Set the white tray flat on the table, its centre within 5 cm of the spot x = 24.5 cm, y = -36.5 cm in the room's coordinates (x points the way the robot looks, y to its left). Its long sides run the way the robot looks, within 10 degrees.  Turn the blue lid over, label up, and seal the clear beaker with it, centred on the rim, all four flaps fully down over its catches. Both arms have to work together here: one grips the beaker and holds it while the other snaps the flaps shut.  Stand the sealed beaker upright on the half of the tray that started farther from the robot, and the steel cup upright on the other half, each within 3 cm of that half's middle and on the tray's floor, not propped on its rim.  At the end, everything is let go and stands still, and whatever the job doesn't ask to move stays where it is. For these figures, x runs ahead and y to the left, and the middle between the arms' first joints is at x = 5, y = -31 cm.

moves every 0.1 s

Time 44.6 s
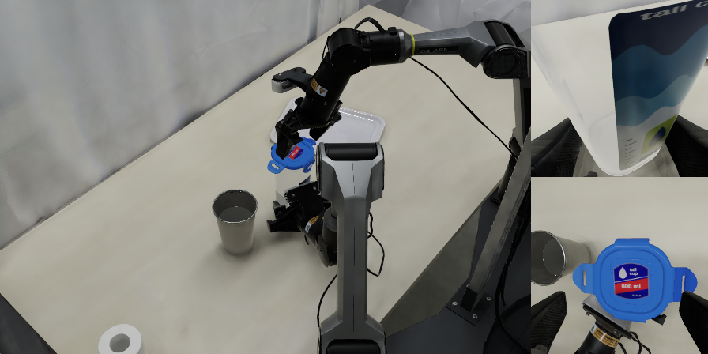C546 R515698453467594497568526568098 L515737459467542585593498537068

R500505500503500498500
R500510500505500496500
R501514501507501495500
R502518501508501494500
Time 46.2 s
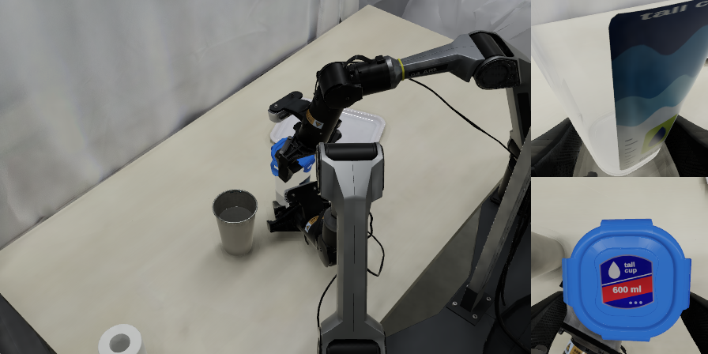C546 R517710452476596511570510570098 L515737459467542585593498537068

R501500500500499501466
R501500500500499501466
R501500500500500501479
R500500500499500500479
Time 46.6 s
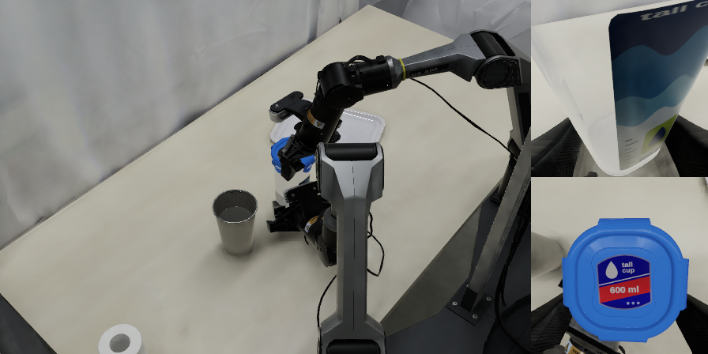C546 R517710452476596511570510570087 L515737459467542585593498538068

R500500500499500500479
hold
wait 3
R500500500500500500514
R500500500500500500514
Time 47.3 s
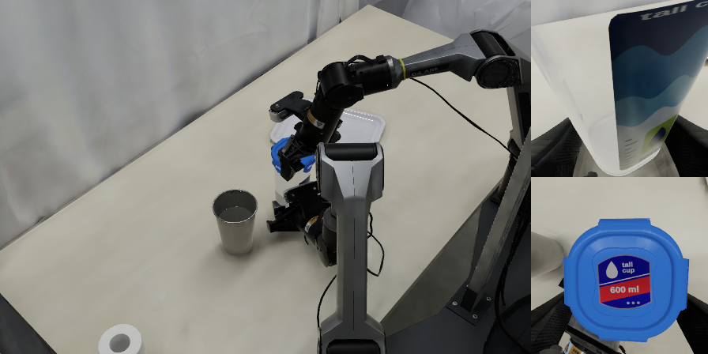C546 R517710452475596511570510570093 L515737459467542585593498537068

R500500500500500500510
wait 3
R500496500499500500500
R500492500498500501500
R499484501495499503500
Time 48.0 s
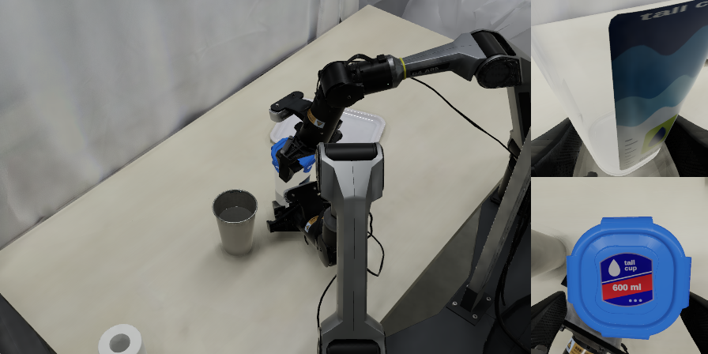C546 R517709451475596509570512570098 L515737459467542585593498537068

R498478503492498506500
R493477515491497509500
R487479526492496511500
R486488536497496510491
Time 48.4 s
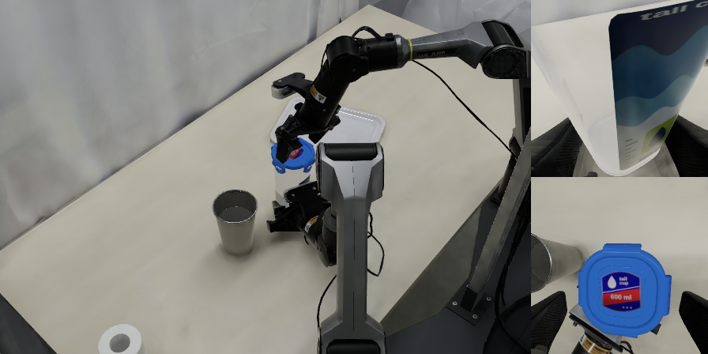C546 R515702457465594499567525570097 L515737459467542585593498537068

R487494540501496509491
R488497541503496508495
R491499541504496506494
R493500542504496505494 L500499500
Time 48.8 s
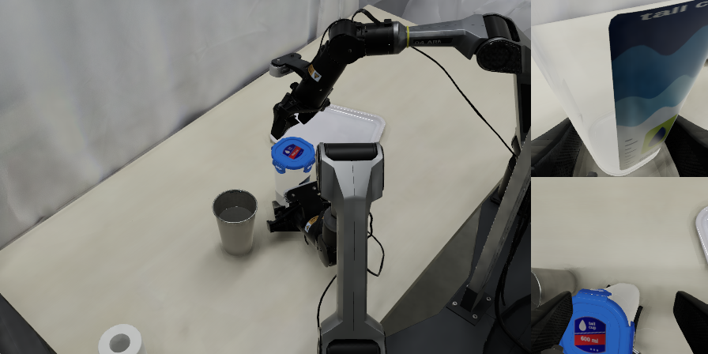C546 R511700471458591501562529573087 L515737459467542585593498537068

R495501543505496505500 L500498500
R496502528503497503500
R498505529503497502494 L501496499
R501508532504497501494 L502495499500501500490
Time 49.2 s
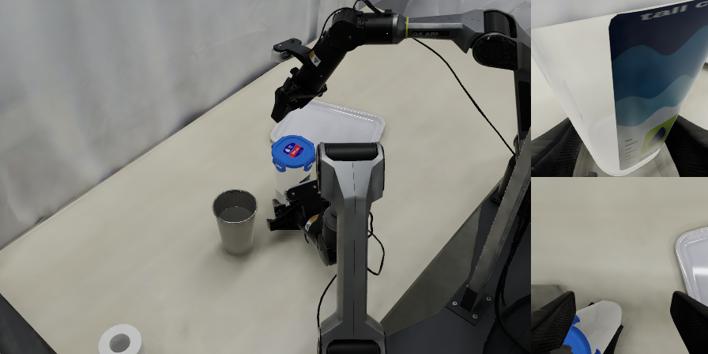C546 R511700483454589503559529575081 L515735459467541585593498537068

R501509539505496501500 L503494498
R501508529503498500500 L502498497
R504510529503498499493 L504499496498502500490
R506510532503497499493 L506498496498503500490
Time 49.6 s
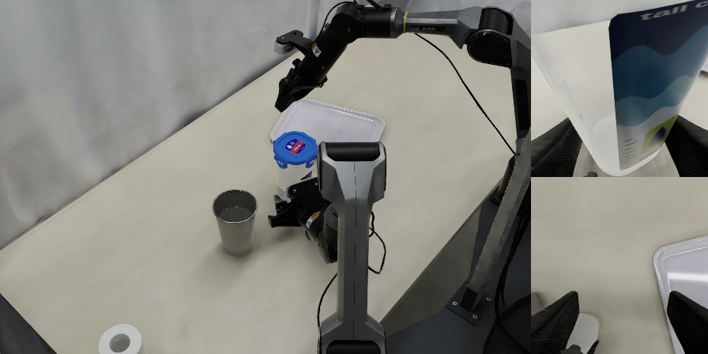C546 R513702494454588505558526578076 L516733460468540586593497536068

R507510537504496500500 L508497496498504500490
R505508529503498500500 L506499496498503500490
R508510528503498499494 L507500496498504500490
R511513529502497497494 L508500496498504500490
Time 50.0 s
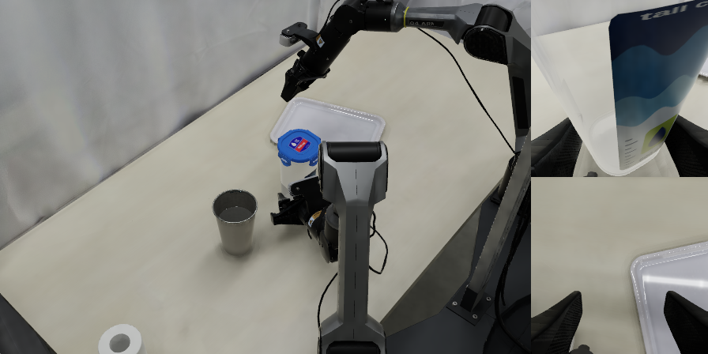C546 R516704505454588508556523580070 L518731459471539587595498532068

R514516534502496497500 L510499496498505500490
R511513526502498497500 L507500497498503500490
R513514524501497497494 L507500496498504500490
R516515525500497496494 L508500496498504500490
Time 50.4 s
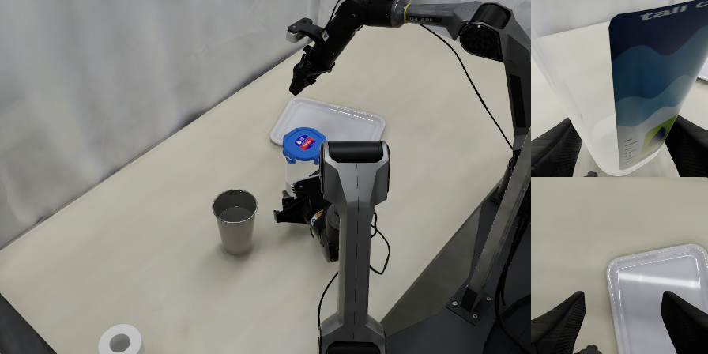C546 R521707514455589508555520581065 L521730459475539589596498528068

R521519529500496495500 L510500496498505500490
R517516521500497495500 L507501496498503500490
R519517519499496495493 L507501496498503500490
R523519519498496494493 L508500496498504500490
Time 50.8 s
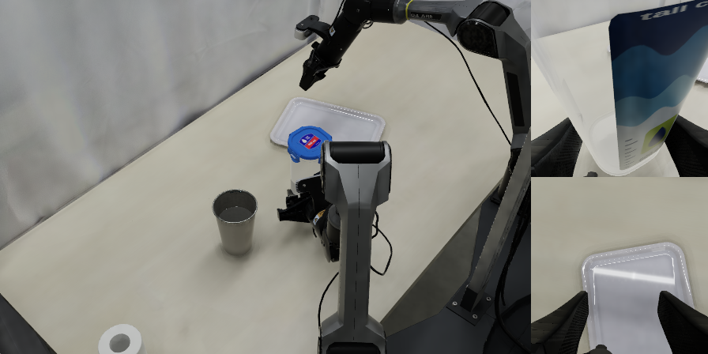C546 R527711523458590508553517583059 L523729459479539589597498524068

R528523522497495493500 L510499496498505500490
R522520516497497494500 L507500497498504500490
R524521513495496494494 L507500497498503500490
R527522512494495493494 L508500496498504500490
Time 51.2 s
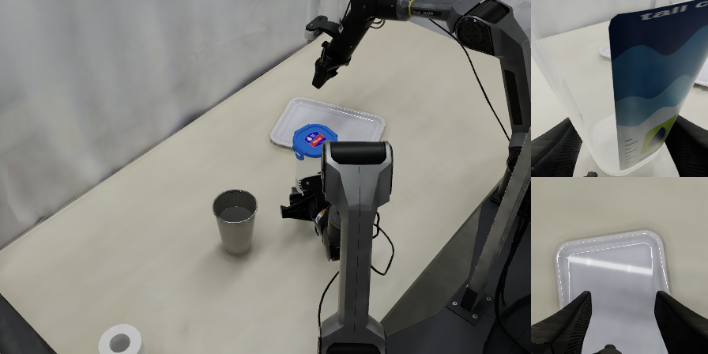C546 R535716530462593505551516584053 L526727459483539590598498520068

R532525514493494493500 L509500495498505500490
R524519510495496494500 L507501496498503500490
R525519508494495495493 L507501496498503500490
R528520507493494495493 L508500496498504500490
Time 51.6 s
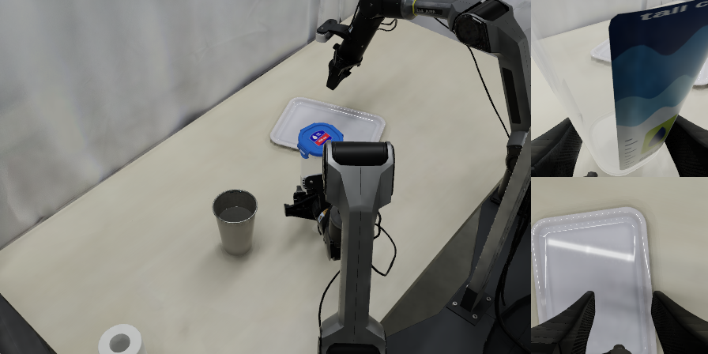C546 R544721535467594500549517586047 L528726458487539591599498515068

R534524507491493494500 L509499496498505500490
R527519504492495495500 L507501497498503500490
R527520501491495496495 L507501497498503500490
R526519499490495496495 L507501496498503500490
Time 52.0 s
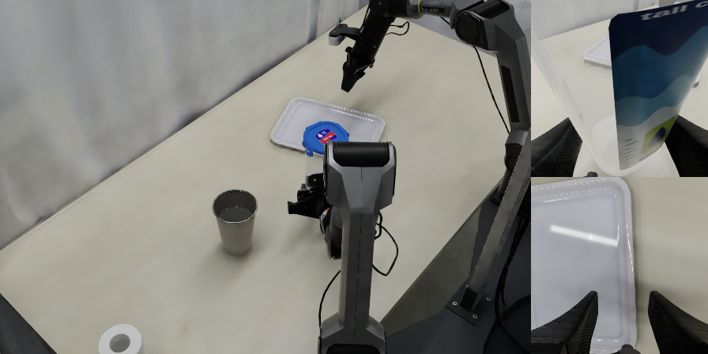C546 R553726538471595492546521586043 L531725458491539591599498511068

R526520497490494497500 L507500496498504500490
R525519497490495497500 L507500496498504500490
R516513496493496498500 L505502496498502500490
R510514493494496498500 L504502496498502500490
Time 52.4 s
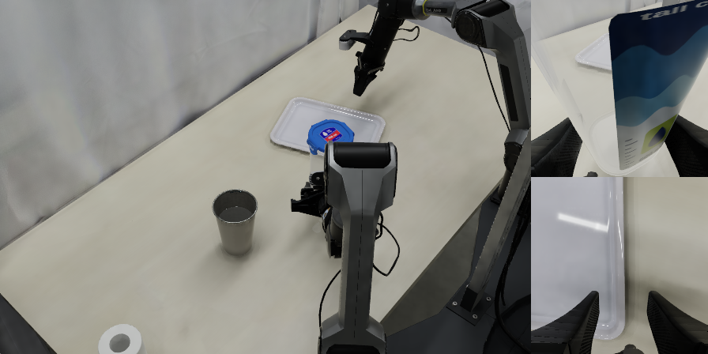C546 R560730539473595485543526587042 L533724458494539592600498507068

R507515492494497498500 L504502497498502500490
R506516492494497498500 L504501497498502500490
R507515493494498498500 L503502497
R507514493495498499500 L503502497
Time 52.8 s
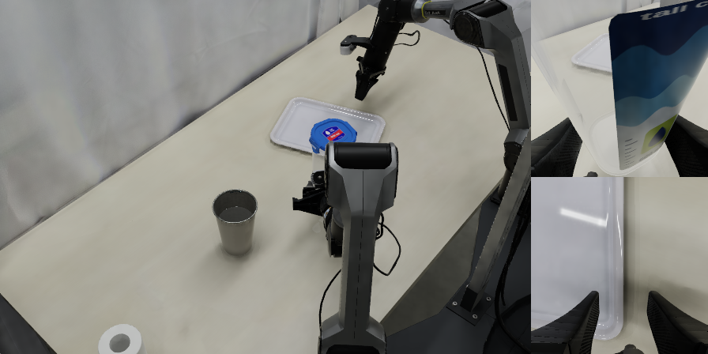C546 R562733538475595482541528587042 L534723458496539592600498506068

R506513493495498499500 L503502496498502500490
R506513493495498499500 L503502496498502500490
R505513494496498499500 L503503496
R504510494496499499500 L501503497
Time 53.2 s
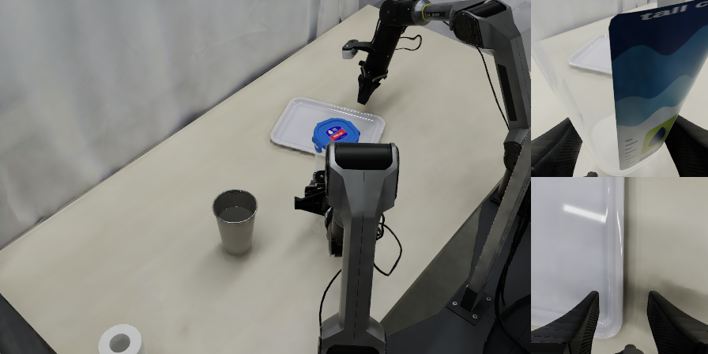C546 R563736537476595479540530587042 L536723457498539592600498503068

R502507495497499499500 L500504497
R501505496 L499504497
R501505496 L499504497
R501505496 L499504497
R501505497 L499503498
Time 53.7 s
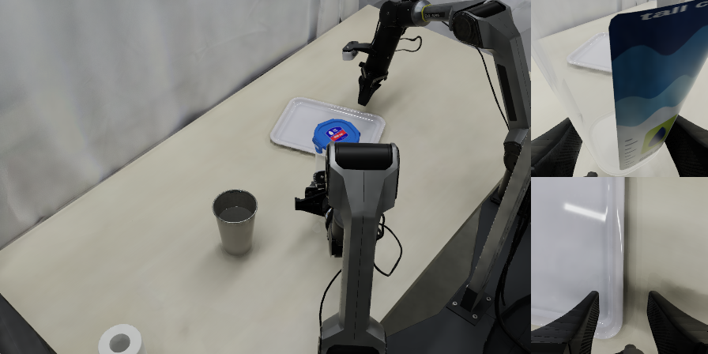C546 R563737537476595478540530586042 L536723457498540592600498503068

R501504497 L499502499
R501502497
R501500498
hold
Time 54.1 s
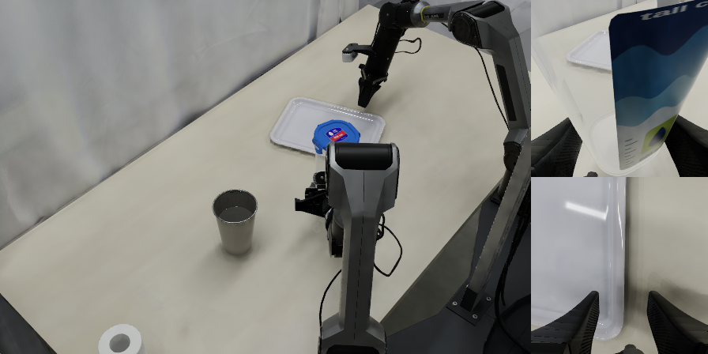C546 R564738536476594477540531586042 L536724457498541591600498503068

hold
hold
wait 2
R498504499
R496508498
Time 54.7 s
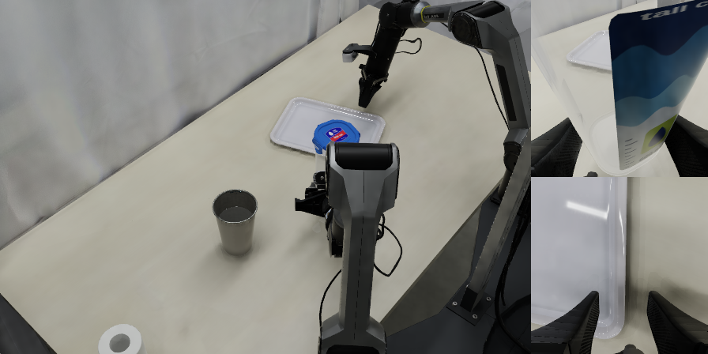C546 R564738536476594476540532586042 L536724457498541591600498503068

R493515497500501500495
R491521496501501501495
R490522496
R490520497
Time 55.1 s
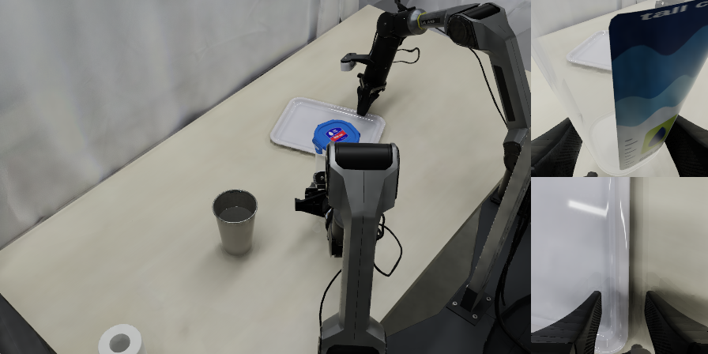C546 R563744534476594475541533585037 L536724457498541591600498503068

R491514499
R493509500
R494506501
R495506500
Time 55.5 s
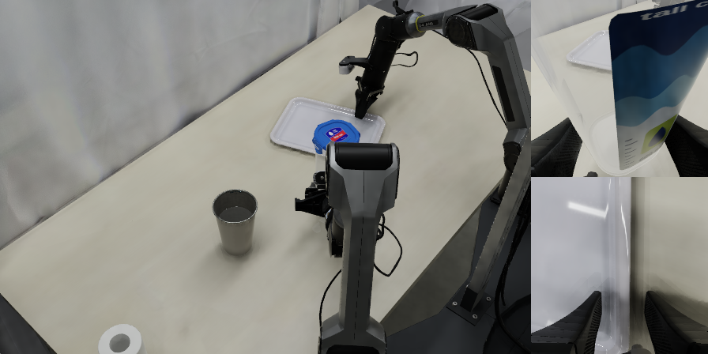C546 R562745534476594475541533585037 L536724457498541591600498503068

R496506500501499500463
R496506500501499500463
R496505500501500500479
R498505503502500500486
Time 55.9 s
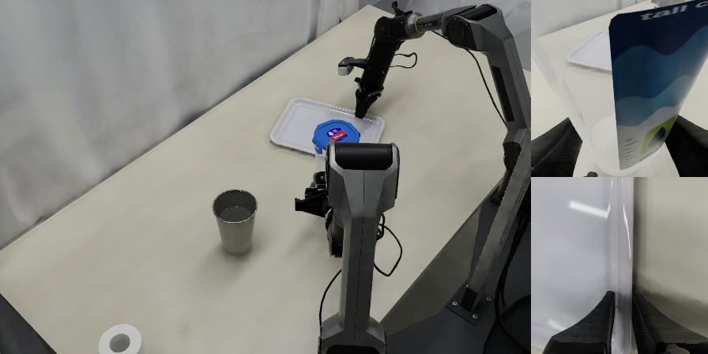C546 R561746533476594474541534585015 L536724457498541591600498503068

R498504503502500500486
R498504503502500500486
R498501503
R498498502
R500494498
R501489493502501500490
R505488479502503500490
R509488467501505500490
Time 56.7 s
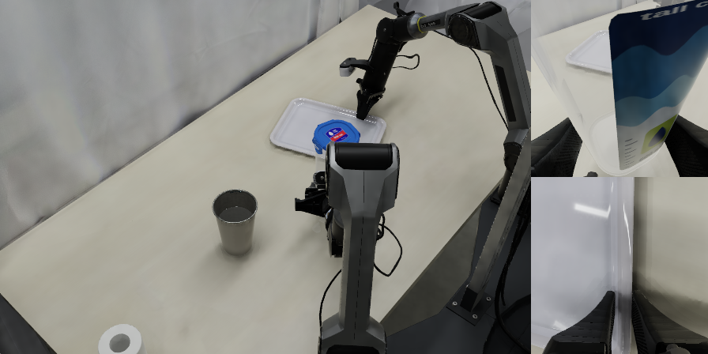C546 R562744529475594477543532584014 L536724457498541591600498503068

R509490468500504500490
R509492466500504500490
R510493463500505500490
R512494459500506500490
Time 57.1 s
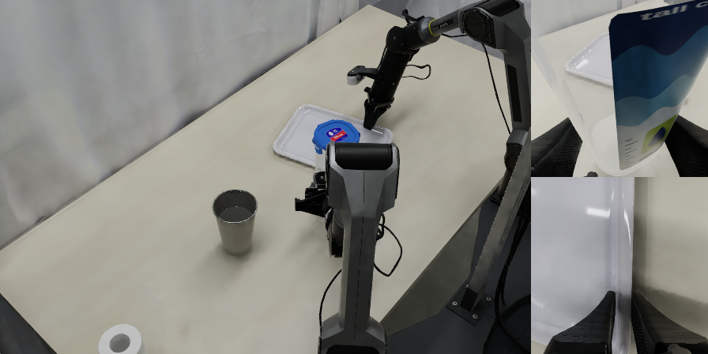C546 R565743517474594478549532581014 L536724457498541591600498503068

R513495457500505500490
R513495457500505501490
R512496457501505501490
R512496457501505500490
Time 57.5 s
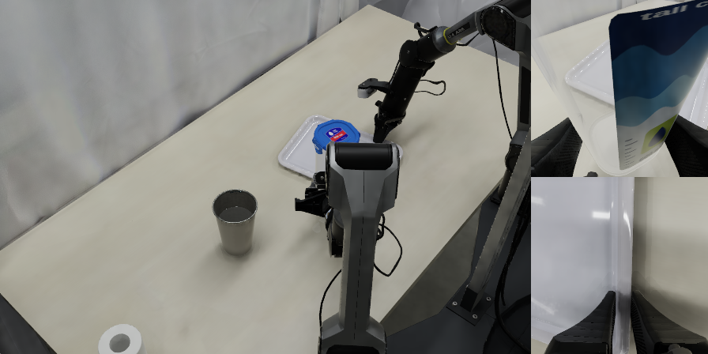C546 R569742503472594480554532578013 L536724457498541591600498503068

R512496458501505500490
R512496458500505500490
R508497472500503501490
R508497471500503501490
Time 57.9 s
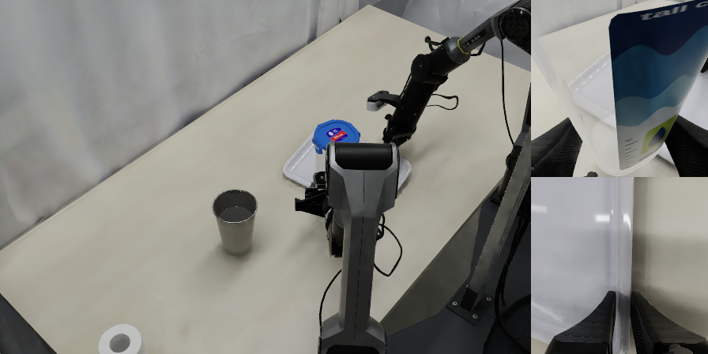C546 R572742491471594483559532574013 L536724457498541591600498503068

R509497466500504501490
R512497458500505500490
R509497470500503500490
R509497471500503500490
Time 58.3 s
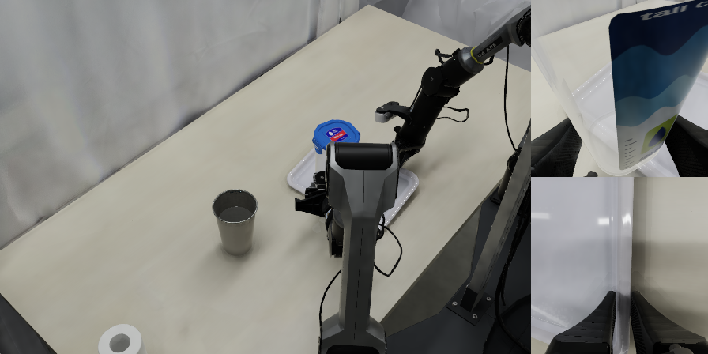C546 R575741480470594485563531571013 L536724457498541591600498503068

R510498466500504501490
R512498458499505500490
R509498470499503500490
R509498472499503500490
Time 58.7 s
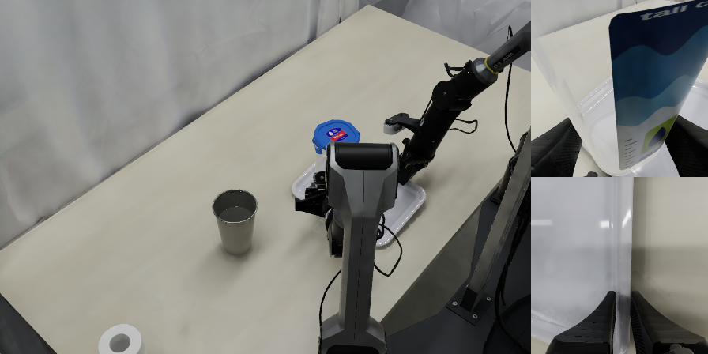C546 R577741470469594487567531567012 L536724457498541591600498503068

R509498471500503500490
R510499468499503500490
R509499472
R508499480499501500490
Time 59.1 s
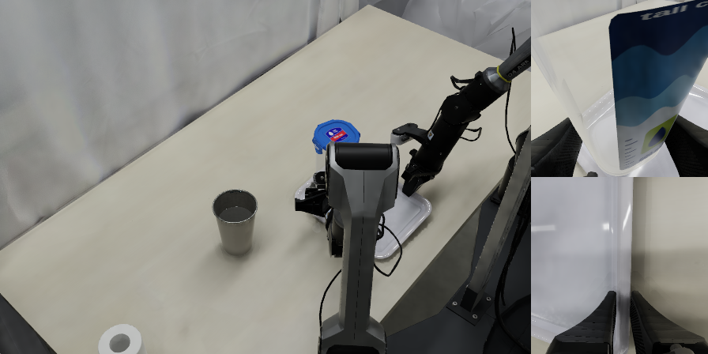C546 R579741461468594488570532564012 L536724457498541591600498503068

R507500484
R507501485500500499490
R507502486
R507502488500500499490
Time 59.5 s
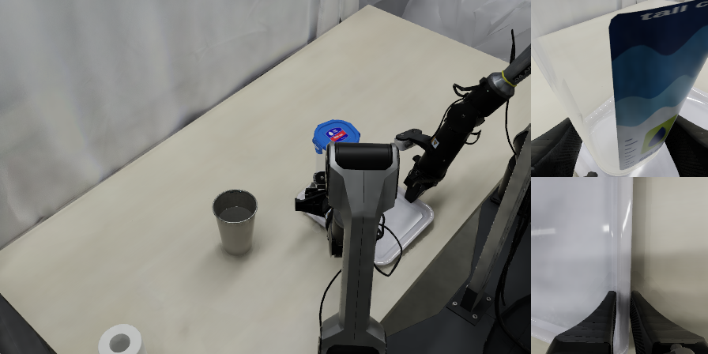C546 R579741457467594489572532562012 L536724457498541591600498503068

R508502489
R508503490
R508503490
R508503491
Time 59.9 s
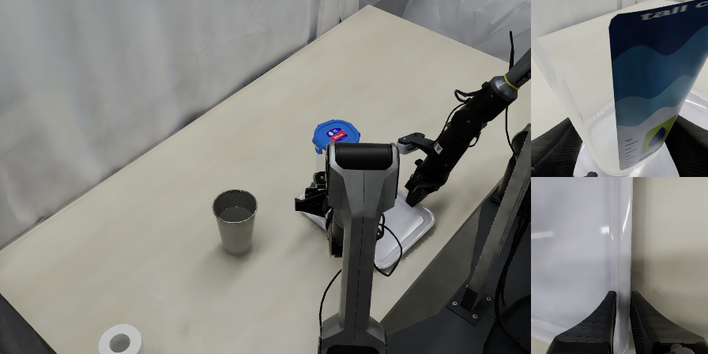C546 R579741454466593490573533560012 L536724457498541591600498503068

R508502494500497498490
R508502496500497498490
R508502497500497498490
R508502497500497498490
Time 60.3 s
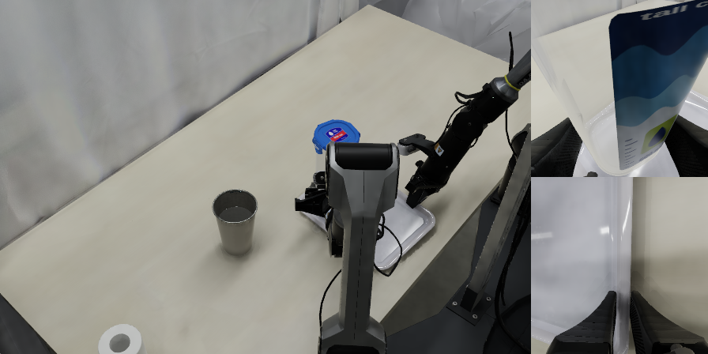C546 R579741454466593490573533560012 L536724457498541591600498503068

R507501497500496498490
R507502497500497498490
R506502498500497498490
R505501498
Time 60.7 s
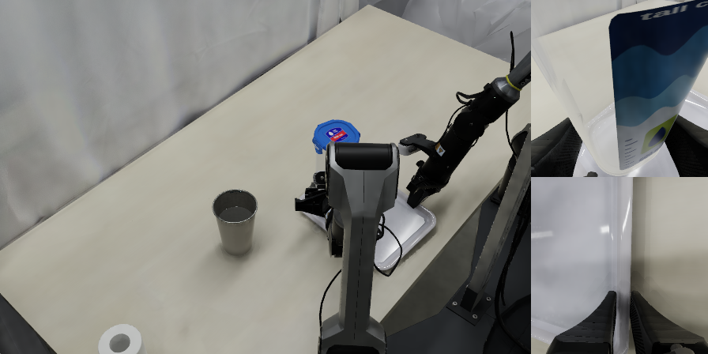C546 R580741454466593490572533561012 L536724457498541591600498503068

R504501498
R504501498
R504502498
R503502498
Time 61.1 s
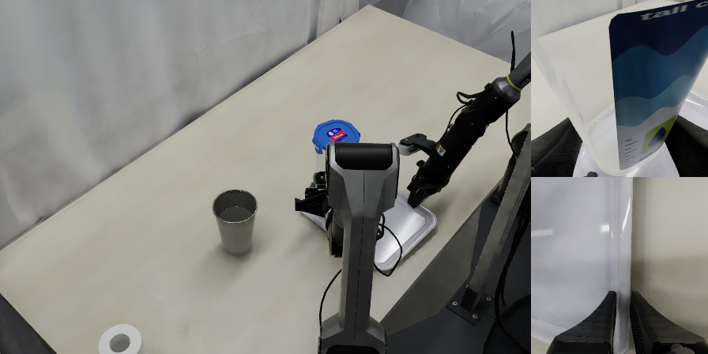C546 R580741454466593490572533561012 L536724457498541591600498503068

R502501499
R502501499
R502501499
hold
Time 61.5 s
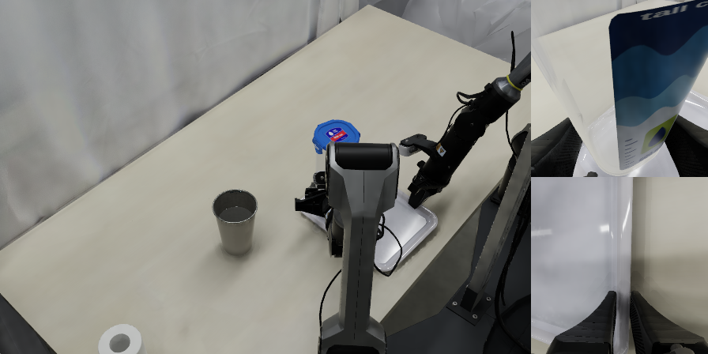C546 R581741453466594490572533562012 L536724457498541591600498503068

hold
hold
hold
hold
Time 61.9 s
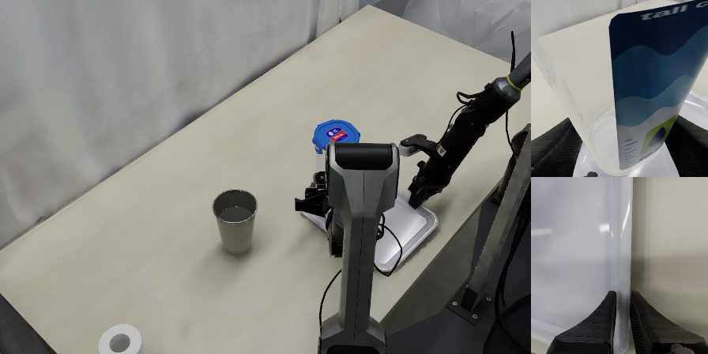C546 R581741453467594490571532562012 L536724457498541591600498503068

R500501500500500500505 L504503501
L509505502
R500499501500500500514 L518511505
R499496501499502500508 L525517508
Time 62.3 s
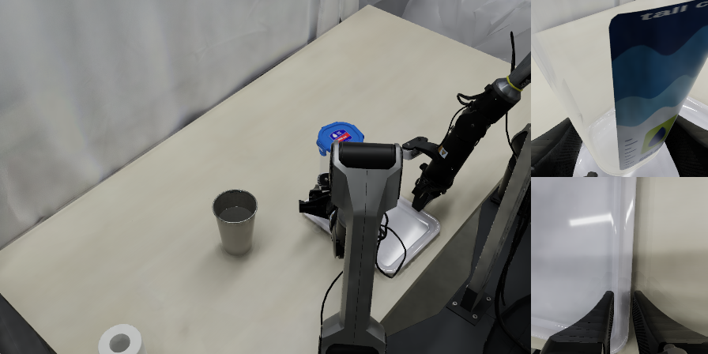C546 R584743452471595488569530565019 L539726457498542591600498503068

R499486506499504502509 L525521509
R498476511500506504505 L523522509
R502468519500507505500 L514519507
R505465523500508505500 L508515505
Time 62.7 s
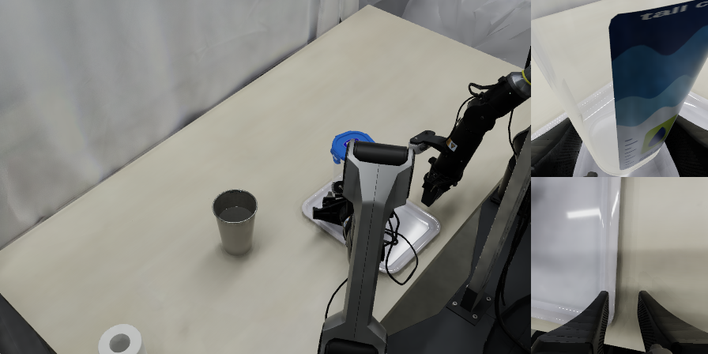C546 R589738454473595487569529566025 L546734459498543590600498503068

R503466524500507506500 L503510504
R500469523501506506500 L502506504
R498473522502505506500 L502503503
R495476521502505507500 L502501503
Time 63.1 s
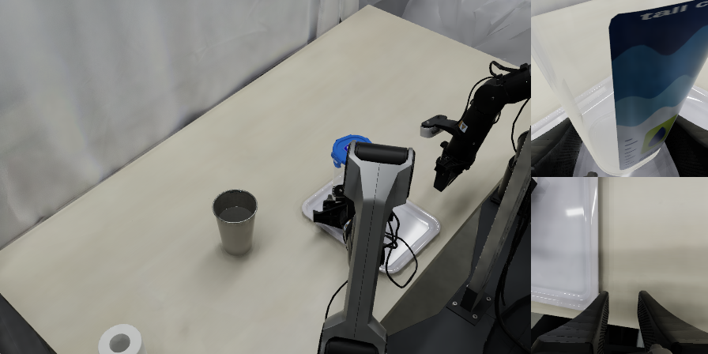C546 R595732459474596485570529565025 L546736459498542591600499503068

R493478520502505507500 L502500503
R492480518502506507500 L502500503
R490481516502507507500 L502500503
R489482515502507507500 L502501502
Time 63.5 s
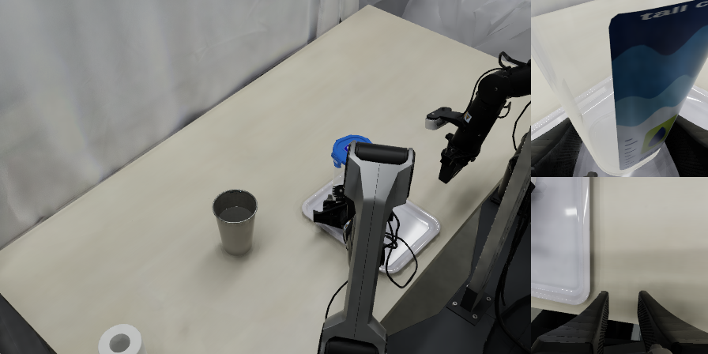C546 R597729462475596485569529566025 L546736459498542591600499503068

R489482515502507507500 L502501502
R489482516503507507500
R489482516503507507500
R487484514503507507500
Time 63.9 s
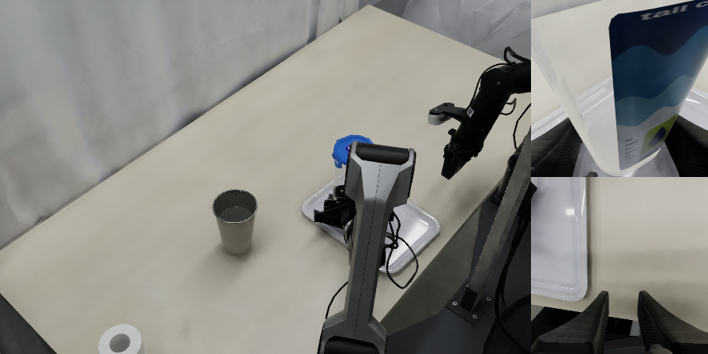C546 R599728463474596485569529566025 L546736460498541591600499503068

R486486513503507507500
R485487512503507507500 L500501499499500500532
R485487512503507507500 L500501500499500500532
R485487512503508507500 L500501500499501500526
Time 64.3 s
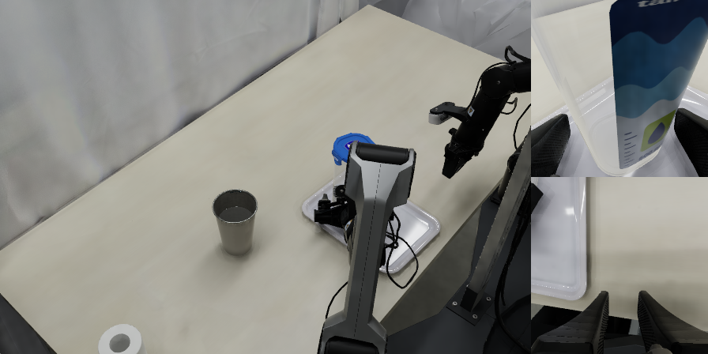C546 R599727463474595485569529567025 L546736460498540591600499503095

R485487512503508507500 L500501499499501500507
R487490510502507506500 L500501499
R492494506501505503500 L499501499
R495497504501503502500 L499501499
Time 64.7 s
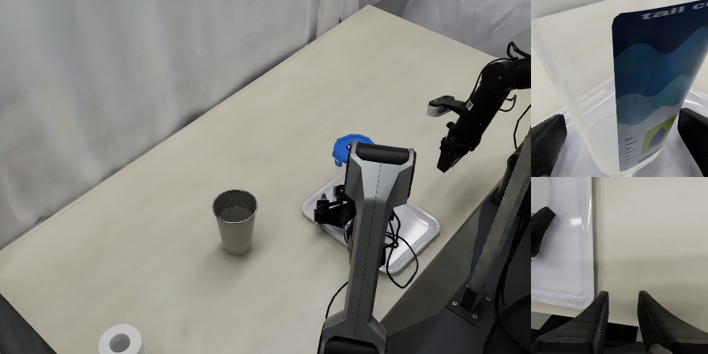C546 R596725465469594488571531563025 L546736460498540591600499503099

R497498503
R499499502
hold
hold
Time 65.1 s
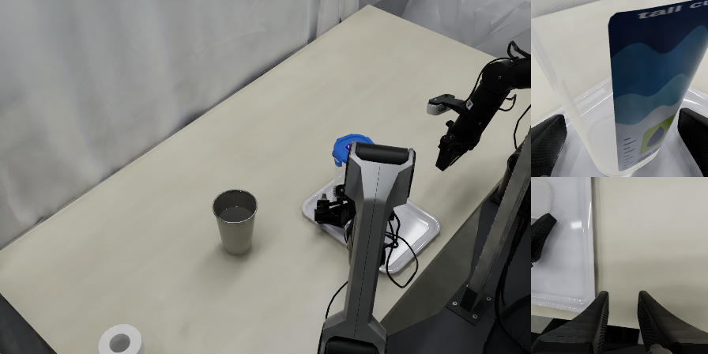C546 R595724466468594489572532562025 L546736460498541591600499503099

hold
hold
hold
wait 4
L500497496
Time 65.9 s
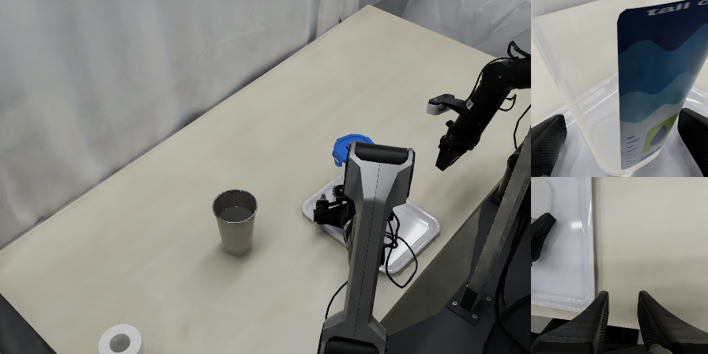C546 R595724466468594489571531563025 L546736460498541591600499503099

L500494492
L501487481499500500500
L502481471
L501477464496499499500
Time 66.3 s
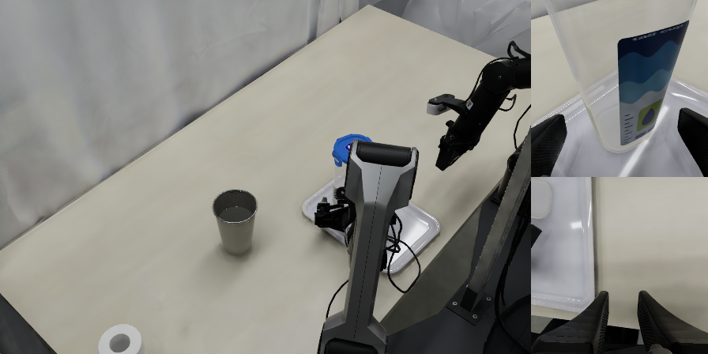C546 R595724466468594489571531563025 L546732453499543590600499502099

L497475461494498497500
L485471466491497495500
L475470471488496493500
L465469472485494494500
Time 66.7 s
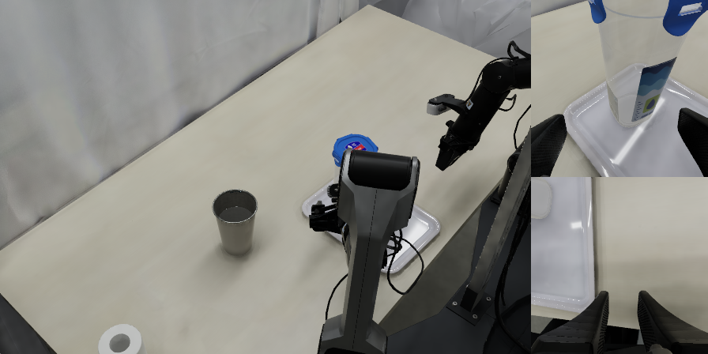C546 R595724466468594489571531563025 L540720442498551586600493506099

L461469470483494495500
L464477468484495499500
L469483468486496501500
L473485471489497503500
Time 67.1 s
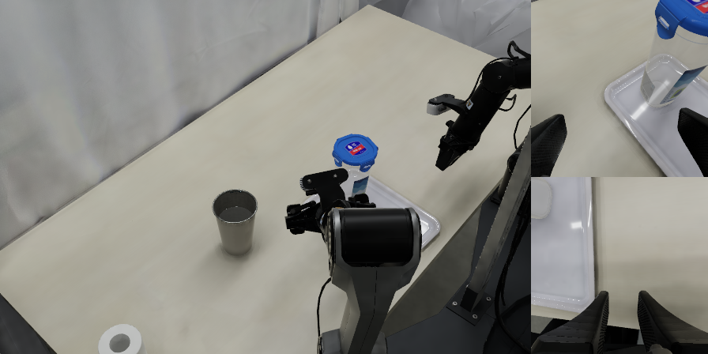C546 R595724466468594489571531563025 L528711432493564576598492516099

L469486478489496504500
L464487484488494504500
L467488491490494504500
L465490498490495503500
